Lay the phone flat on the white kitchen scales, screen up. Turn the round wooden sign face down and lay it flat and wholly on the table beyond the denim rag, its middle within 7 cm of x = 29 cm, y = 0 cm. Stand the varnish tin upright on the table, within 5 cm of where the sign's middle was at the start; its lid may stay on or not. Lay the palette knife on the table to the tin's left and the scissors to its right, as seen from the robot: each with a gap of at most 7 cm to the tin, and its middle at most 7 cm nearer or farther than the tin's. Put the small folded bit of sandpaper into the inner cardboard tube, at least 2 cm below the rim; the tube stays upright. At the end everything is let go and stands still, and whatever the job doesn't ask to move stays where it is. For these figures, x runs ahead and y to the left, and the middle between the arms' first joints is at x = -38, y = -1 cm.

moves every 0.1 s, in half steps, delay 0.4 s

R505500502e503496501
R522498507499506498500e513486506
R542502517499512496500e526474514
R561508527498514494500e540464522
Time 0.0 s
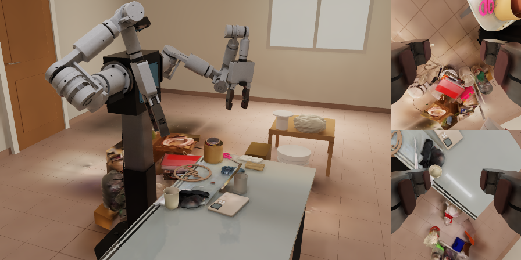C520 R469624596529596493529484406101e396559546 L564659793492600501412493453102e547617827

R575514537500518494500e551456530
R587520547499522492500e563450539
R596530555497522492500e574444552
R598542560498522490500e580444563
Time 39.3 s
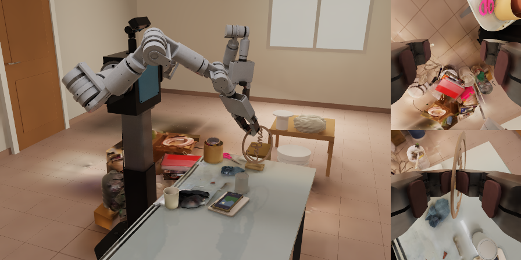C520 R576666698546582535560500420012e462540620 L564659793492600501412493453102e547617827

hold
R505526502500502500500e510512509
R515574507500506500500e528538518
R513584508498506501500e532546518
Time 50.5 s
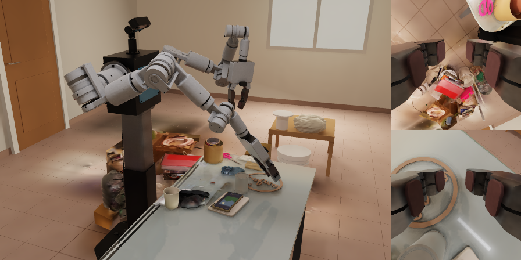C520 R595702650554582519534500406048e472562609 L564659793492600500412493452051e547608842

hold
hold
hold
hold
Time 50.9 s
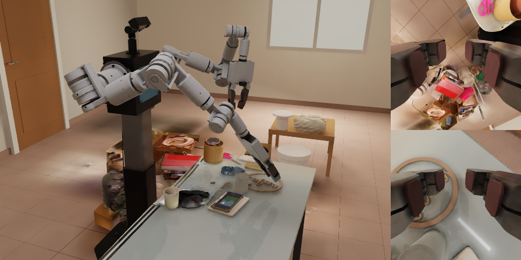C520 R595702650554582519534500406048e472562609 L564659793492600500412493452047e547608842

hold
R495502508501498502500e502500506
R478502533503496508500e500494513
R456504561504496511500e500490519
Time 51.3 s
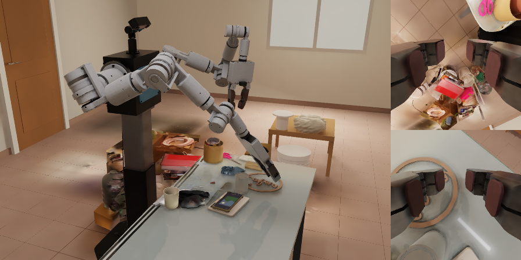C520 R595702650554582519534500406048e472562609 L564659793492600500412493452052e547608842

R433508579505494515500e499484526
R407512591504492524500e499482532
R390514584501492527500e497480539
R376516570498494529500e496478542
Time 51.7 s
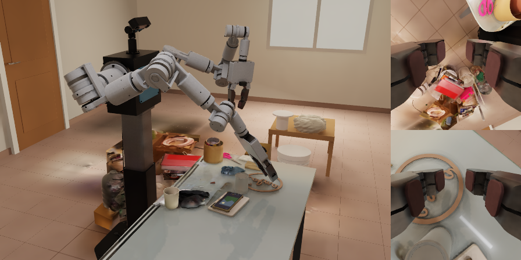C520 R591702654551584521535502406048e472561611 L564659793492600500412493452051e547608842

R366518548490498531500e495478544
R362518524486498533500e495480544
R371514502483500530500e492482543
R385510482477504525500e493482541
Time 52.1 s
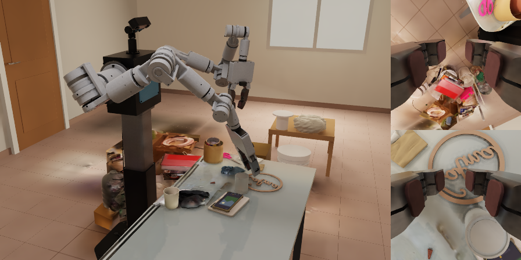C520 R570705672534591525538512408048e471557618 L564659793492600500412493452047e547608842

R402506469478506521500e492486537
R421500465480506516500e494488530
R448498468483504511500e495492521
R472498480489502506500e497496514
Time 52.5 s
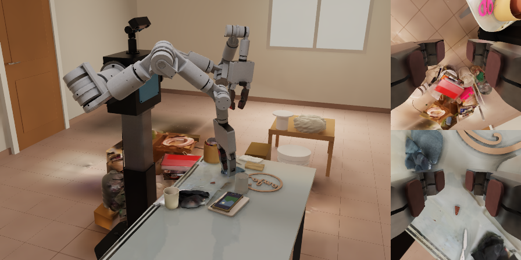C520 R541709676511598515534510407048e470552626 L564659793492600500412493452051e547608842

R490498495e498496505
hold
hold
hold
